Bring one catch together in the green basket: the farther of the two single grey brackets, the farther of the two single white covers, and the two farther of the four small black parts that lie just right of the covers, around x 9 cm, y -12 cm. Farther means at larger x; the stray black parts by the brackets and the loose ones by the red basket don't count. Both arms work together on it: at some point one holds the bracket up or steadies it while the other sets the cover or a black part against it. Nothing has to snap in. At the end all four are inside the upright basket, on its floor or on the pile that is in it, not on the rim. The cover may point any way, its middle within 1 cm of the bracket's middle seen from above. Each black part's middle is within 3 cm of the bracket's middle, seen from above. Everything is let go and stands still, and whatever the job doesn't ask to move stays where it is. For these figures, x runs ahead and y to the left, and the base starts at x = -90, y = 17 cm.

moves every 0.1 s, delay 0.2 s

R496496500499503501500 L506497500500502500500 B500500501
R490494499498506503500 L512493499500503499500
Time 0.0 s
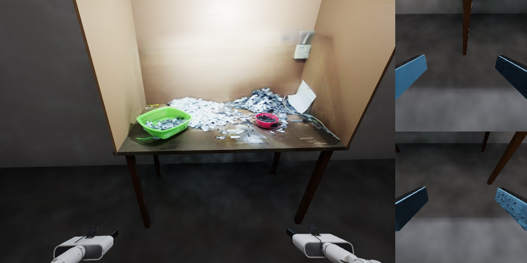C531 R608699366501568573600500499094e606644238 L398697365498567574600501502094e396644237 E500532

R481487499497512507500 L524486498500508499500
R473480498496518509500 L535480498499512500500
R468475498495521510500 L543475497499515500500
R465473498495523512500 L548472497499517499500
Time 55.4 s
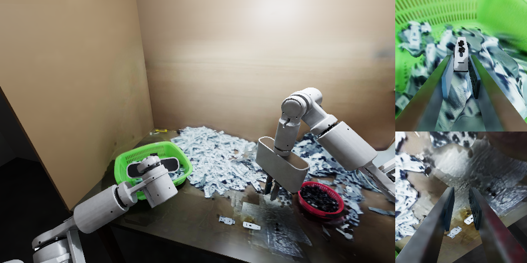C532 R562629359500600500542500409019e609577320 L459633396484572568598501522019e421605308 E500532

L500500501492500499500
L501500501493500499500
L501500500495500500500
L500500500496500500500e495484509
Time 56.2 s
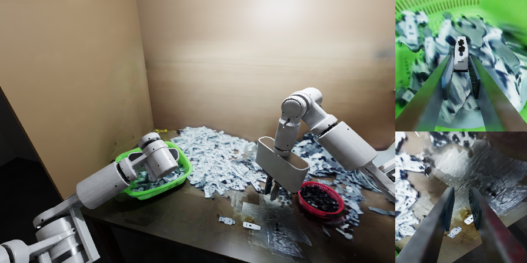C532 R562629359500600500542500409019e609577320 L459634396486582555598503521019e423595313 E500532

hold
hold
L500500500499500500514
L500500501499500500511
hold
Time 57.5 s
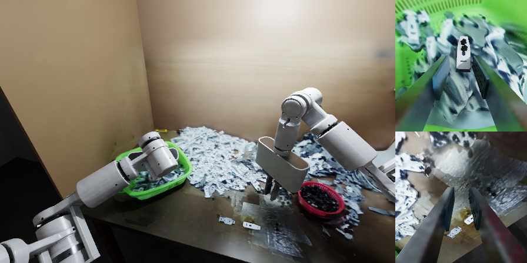C532 R562629359500600500542500409019e609577320 L458634396485583554597504522030e423594313 E500532

L502479494
L502471494e497483508
L502471495e497481508
L502472495
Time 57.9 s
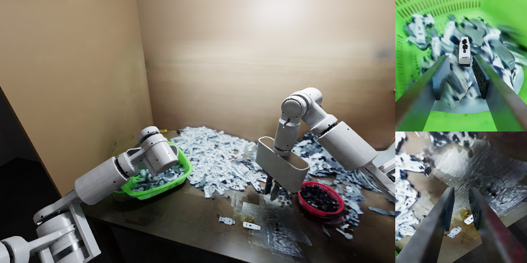C532 R562629359500600500542500409019e609577320 L460626392485583553598503522030e423591314 E500532

L501480496
L500489498
L500495500
hold
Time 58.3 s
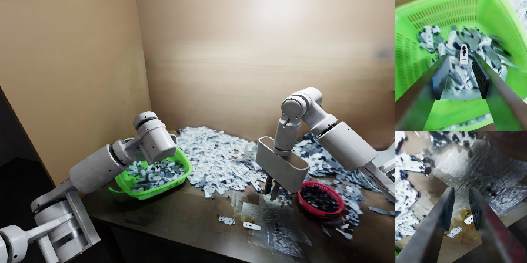C532 R562629359500600500542500409019e609577320 L460617391484583553597504522030e423586316 E500532

hold
hold
hold
hold
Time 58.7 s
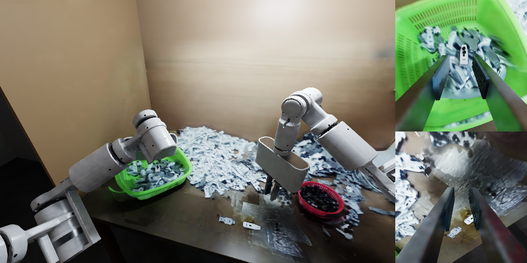C532 R562629359500600500542500409019e609577320 L460617391485583553597504522030e424585316 E500532

hold
hold
hold
hold
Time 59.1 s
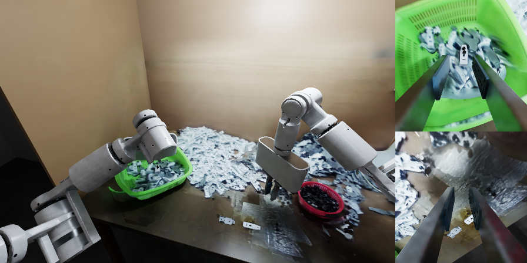C532 R562629359500600500542500409019e609577320 L460617391485583553597504522030e424585316 E500532

hold
hold
hold
hold
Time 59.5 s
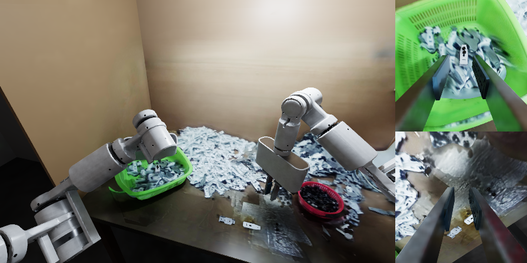C532 R562629359500600500542500409019e609577320 L460617391485583553597504522030e424585316 E500532

done
